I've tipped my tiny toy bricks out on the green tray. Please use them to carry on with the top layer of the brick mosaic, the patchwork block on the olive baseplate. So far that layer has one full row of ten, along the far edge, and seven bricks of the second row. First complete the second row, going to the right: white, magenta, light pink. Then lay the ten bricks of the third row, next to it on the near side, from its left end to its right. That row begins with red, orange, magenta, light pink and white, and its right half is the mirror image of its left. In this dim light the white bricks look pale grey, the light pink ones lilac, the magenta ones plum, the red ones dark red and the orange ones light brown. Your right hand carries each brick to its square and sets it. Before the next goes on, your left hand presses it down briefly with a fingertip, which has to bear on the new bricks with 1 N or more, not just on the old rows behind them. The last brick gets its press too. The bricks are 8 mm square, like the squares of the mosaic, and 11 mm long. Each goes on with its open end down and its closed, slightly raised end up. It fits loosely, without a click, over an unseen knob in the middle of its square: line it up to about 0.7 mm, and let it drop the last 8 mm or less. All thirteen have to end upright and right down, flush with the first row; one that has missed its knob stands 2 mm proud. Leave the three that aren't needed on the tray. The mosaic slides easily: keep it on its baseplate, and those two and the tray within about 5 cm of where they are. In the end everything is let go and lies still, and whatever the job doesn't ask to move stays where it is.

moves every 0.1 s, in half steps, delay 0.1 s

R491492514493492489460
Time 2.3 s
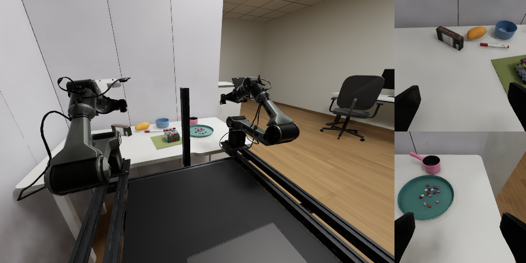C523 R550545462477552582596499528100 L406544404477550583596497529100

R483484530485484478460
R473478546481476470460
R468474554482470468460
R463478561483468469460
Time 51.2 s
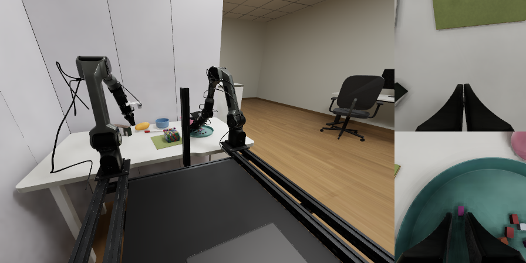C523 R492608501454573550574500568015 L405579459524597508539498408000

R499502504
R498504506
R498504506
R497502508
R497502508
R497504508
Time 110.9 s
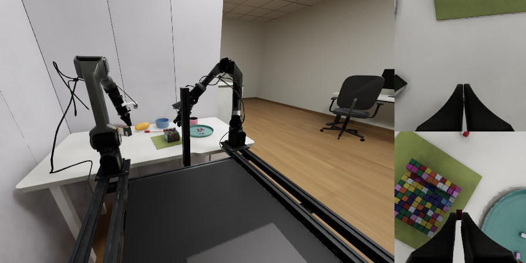C523 R471588475463585537552486584006 L401579457525597508540498408000

R441486475527492495500
R443488476529494497500
R446488479528496499500
R449488482529496502500
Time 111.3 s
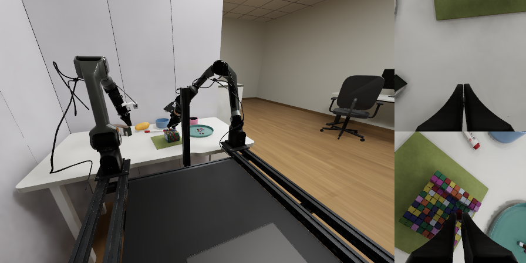C523 R463588470468582548547470583006 L401579457525597508540498408000

R454490486527498503500
R460490488524498504500
R464488489520498505500
R471486492513498507500
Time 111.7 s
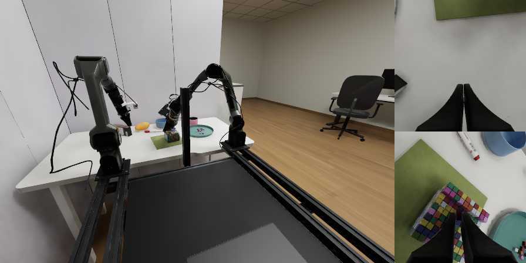C523 R458590468470574560546456578006 L401579457525597508540498408000

R479486495523464478500
R482486496533432448500
R484486497544406422500
R485486495550398414500
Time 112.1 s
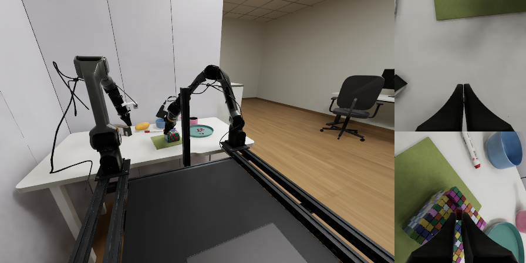C523 R456590468470572563521441578006 L401579457525597508540498408000

R485486495550396412500
R485486495548396411500
R485486495548396413500
R485486495548396413500
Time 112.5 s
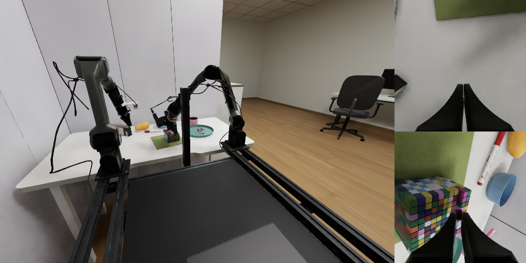C523 R457590468470571564447432550006 L401579457525597508540498408000

R486488493548396413500
R486488493548396413500
R485486495548396411500
R485486495548396411500
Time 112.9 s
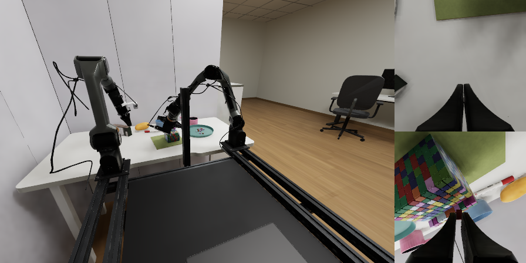C523 R458590468470570565406467492006 L401579457525597508540498408000

R480490495531426441500
R478496496516460472500
R475500500504484495500
R474502501499492502500
